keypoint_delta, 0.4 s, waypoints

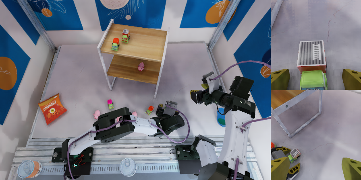R 291 626 363, -43 57 70, 86 2 51, 64. L 184 837 358, 27 45 85, 95 4 -32, 63. Camera 850, -1 87 50, 100 1 0

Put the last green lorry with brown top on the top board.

R500500500496500498504500502 L502499506505496500496500502
